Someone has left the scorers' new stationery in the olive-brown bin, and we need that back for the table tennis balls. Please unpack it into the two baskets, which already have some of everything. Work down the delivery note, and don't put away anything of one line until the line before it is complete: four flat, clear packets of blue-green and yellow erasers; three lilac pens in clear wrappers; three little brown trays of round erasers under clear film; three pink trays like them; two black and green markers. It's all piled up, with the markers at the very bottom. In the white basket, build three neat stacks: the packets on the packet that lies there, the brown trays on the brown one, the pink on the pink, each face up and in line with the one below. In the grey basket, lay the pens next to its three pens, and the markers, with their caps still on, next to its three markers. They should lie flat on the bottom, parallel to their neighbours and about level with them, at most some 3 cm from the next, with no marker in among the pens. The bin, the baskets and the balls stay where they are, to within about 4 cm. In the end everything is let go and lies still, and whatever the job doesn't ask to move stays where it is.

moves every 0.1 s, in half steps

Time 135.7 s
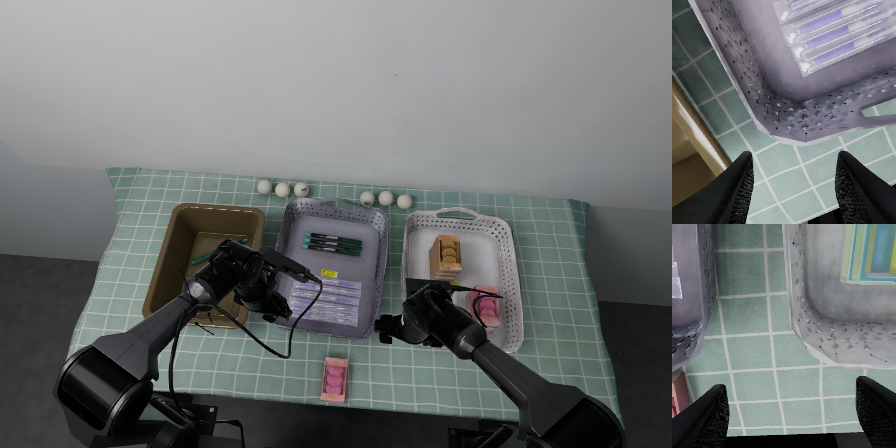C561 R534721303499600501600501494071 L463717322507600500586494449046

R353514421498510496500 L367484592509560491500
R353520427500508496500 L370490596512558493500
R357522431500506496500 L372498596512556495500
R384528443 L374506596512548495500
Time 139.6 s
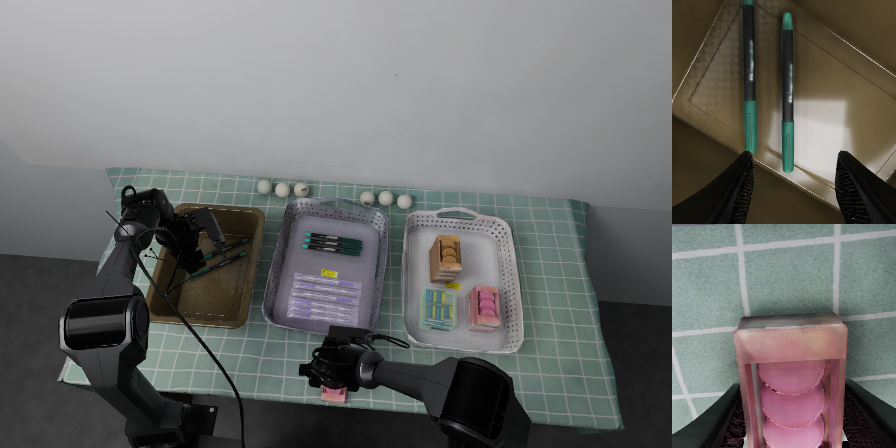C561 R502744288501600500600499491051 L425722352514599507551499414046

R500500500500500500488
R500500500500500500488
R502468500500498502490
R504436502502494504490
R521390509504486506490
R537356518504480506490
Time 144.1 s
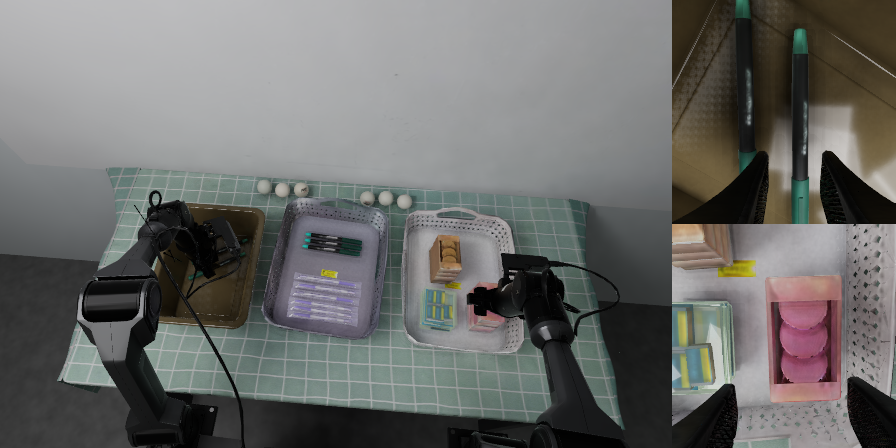C561 R582714319504597526600498492061 L429739356514599508550500414029

R446450435602490496500 L512546499
R453462445584488499500 L510528495
R457468451568486502500 L508516494
R472480470540492502500 L505508492
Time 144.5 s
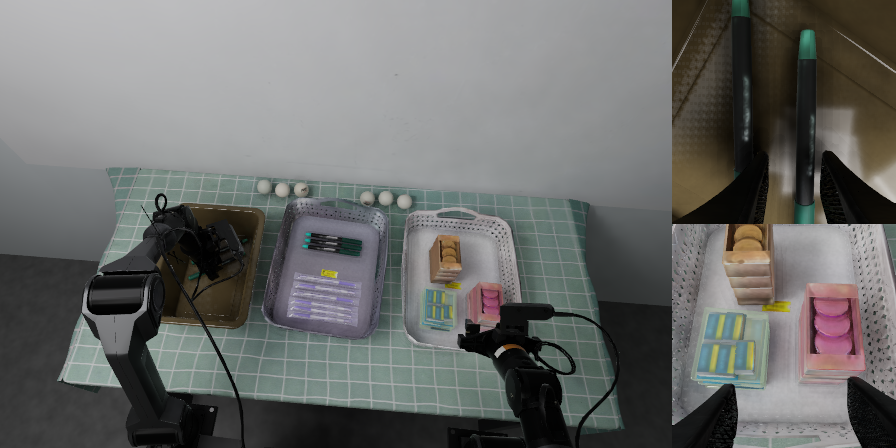C561 R575708309502575566600499498061 L429743357514599508551500414029

R485490485518496503500 L507506492
R496496496506500502500 L506504494
L504502496
hold
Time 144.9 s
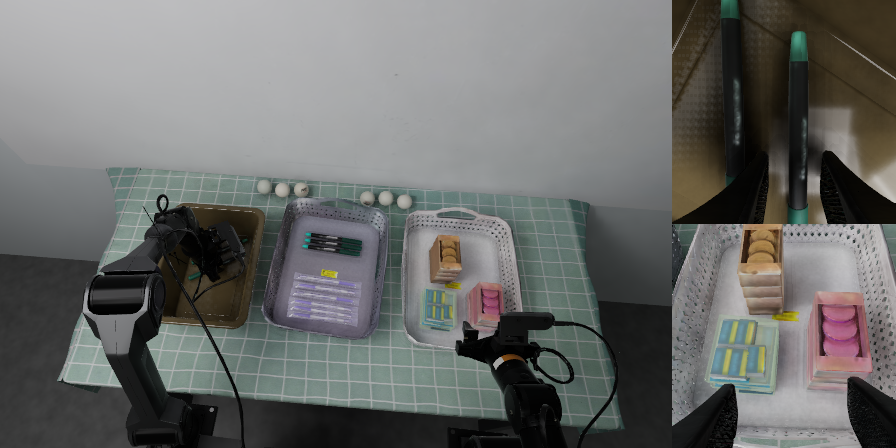C561 R573707308501571570600500499061 L430743356514599507551499414029

hold
hold
hold
hold
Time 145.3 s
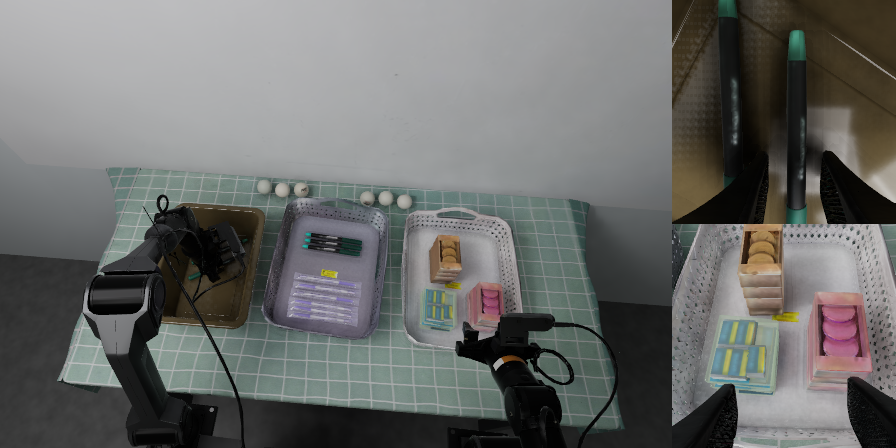C561 R573707308501571571600500499061 L430744356514599507551499414029

hold
hold
L500500500500500500472
L500500500500500500472
L500500500500500500487
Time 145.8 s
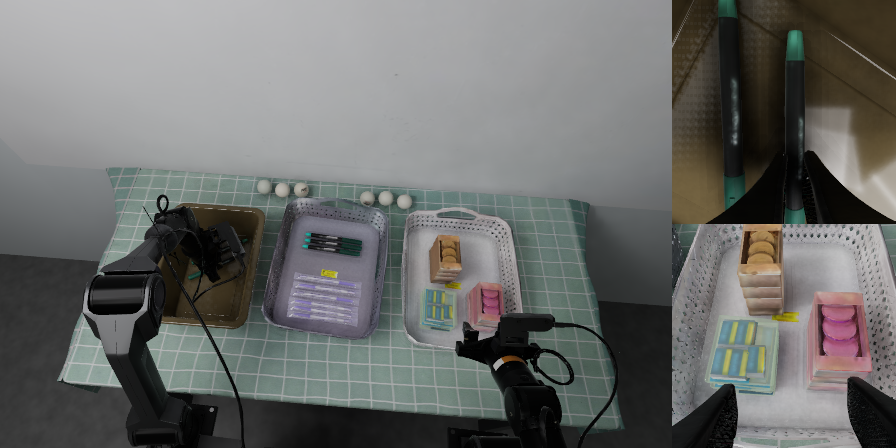C561 R573707308501571571600500499061 L430744356514599507551499414009

L500500500500500500492
L500500500500500500492
L500500500500500500492
L500470500504500500492
L500438500
L510388499510504499492
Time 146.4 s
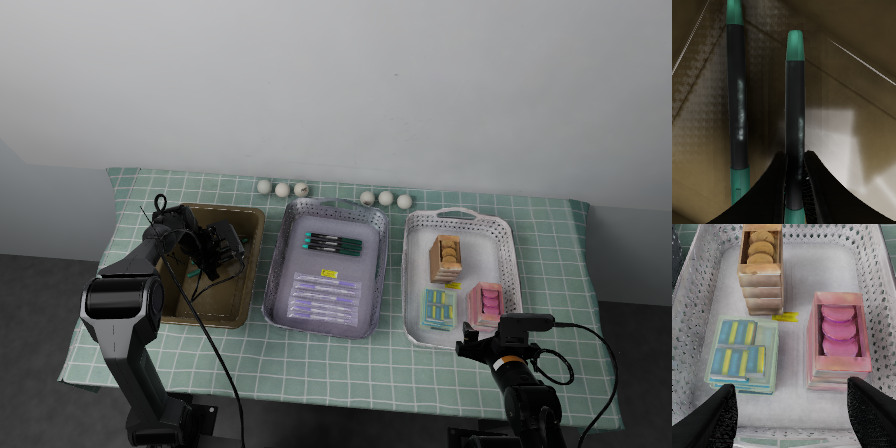C561 R573707308501571571600500499061 L431739356514599509550501414009

L518352499512508499492
L548340501514518501492
L576348501514526501492
L614388501512536501492
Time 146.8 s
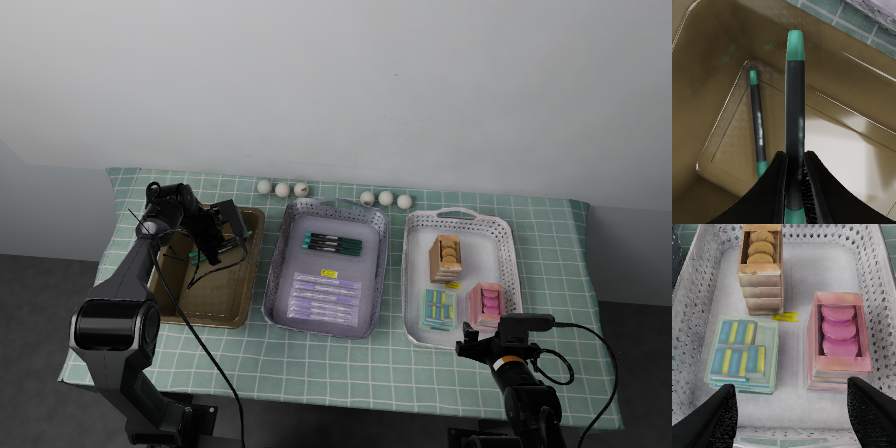C561 R573707308501571571600500499061 L441715358517597516540508409009

L638422504510544501492
L653466507508546502492
L657496510504546502492
L653530513500542502492
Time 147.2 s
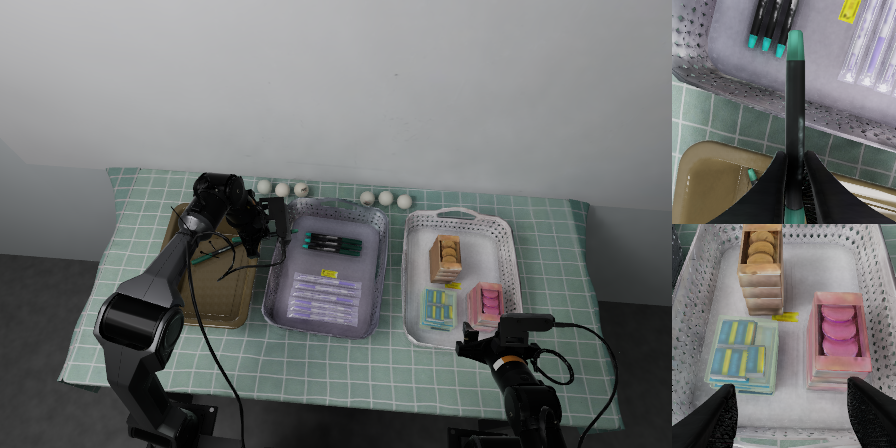C561 R573707308501571571600500499061 L467710360522596516515512402009

L651550513498540504492
L641570511496536504492
L635584514494532506492
L603594514493524508492
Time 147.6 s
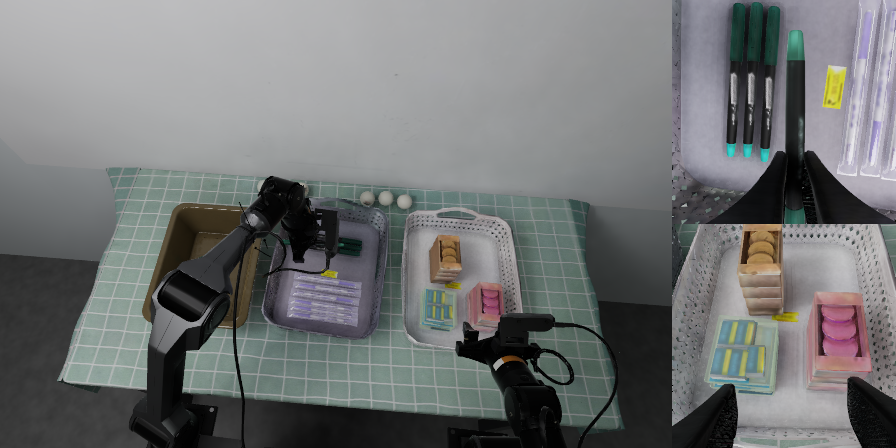C561 R573707308501571571600500499061 L492724361523597507494509401009

L579598511493516508492
L543584507491510511492
L519570509491504511492
L502550508493502508492
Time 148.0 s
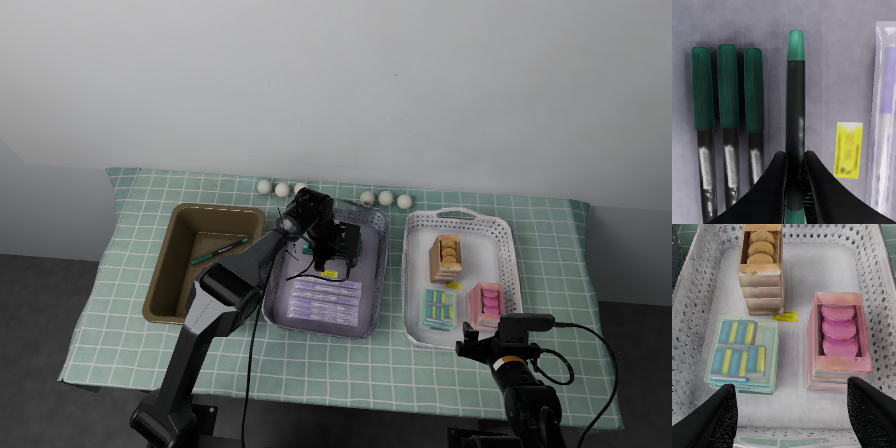C561 R573707308501571571600500499061 L501740361519598500487502401009

L496538506493500508492
L494518504496500506492
L492504504
L492496504
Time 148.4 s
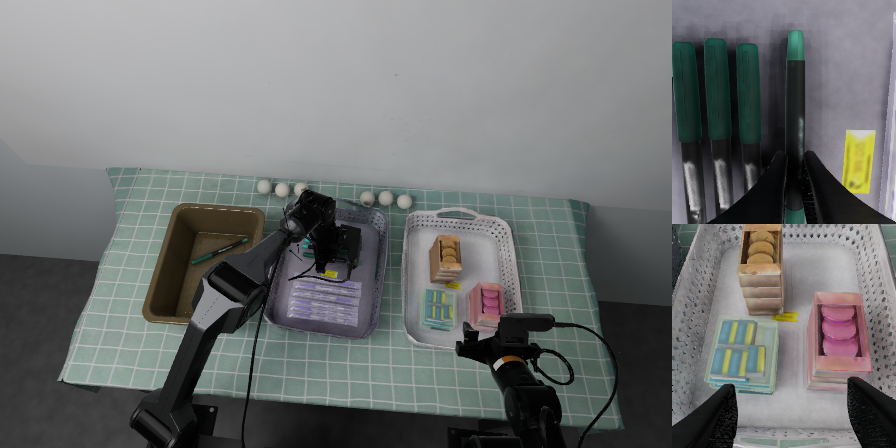C561 R573707308501571571600500499061 L501744361518598497487499401009

L492496504
L492496504
L492496504
L494496504
L496496502
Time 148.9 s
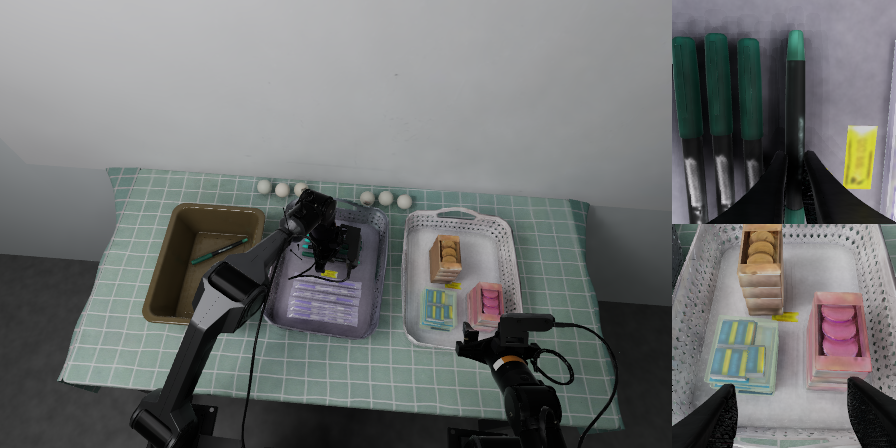C561 R573707308501571571600500499061 L501743362516599497487499401009

L498496500
hold
hold
L500498500500500500514
L500498500500500500510
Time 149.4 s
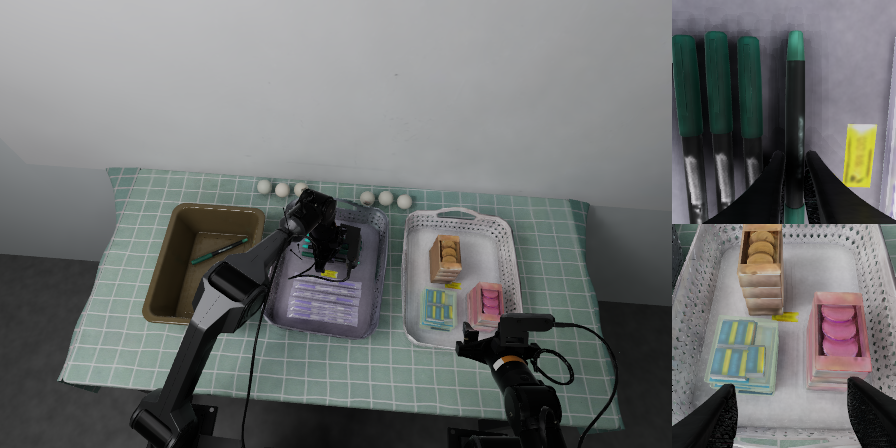C561 R573707308501571571600500499061 L500743362516599497487499401015

L500498500500500500507
hold
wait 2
L496466502506500496500
L492434500511498491500
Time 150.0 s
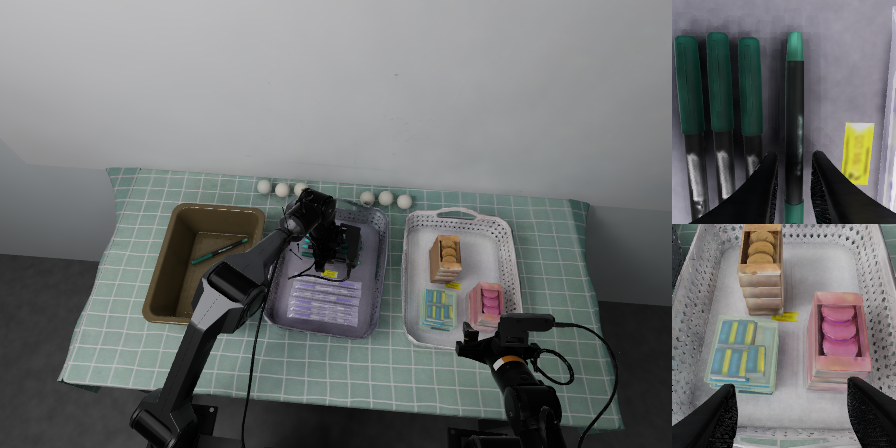C561 R573707308501571571600500499061 L500741361516599498487500401018

L454402499515492491527
L416384501517484491527
L372402504514474495514
L344422506510468497500
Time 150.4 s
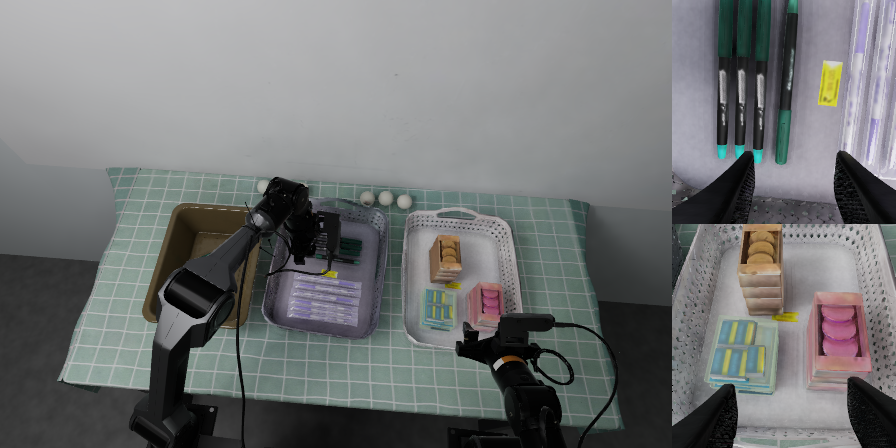C561 R573707308501571571600500499061 L486722360520598506498507400044

L328452505506462502500
L322468501504458504500
L320482501504456504500
L320490501504454504500
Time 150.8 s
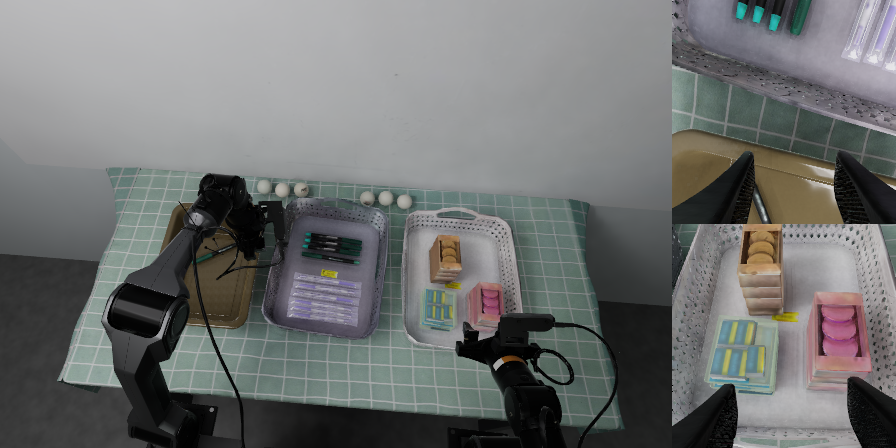C561 R573707308501571571600500499061 L457716360516598512521508403044

L324502501504452504500
L326512501502452504500
L364532504502462502500
L402548506502472502500
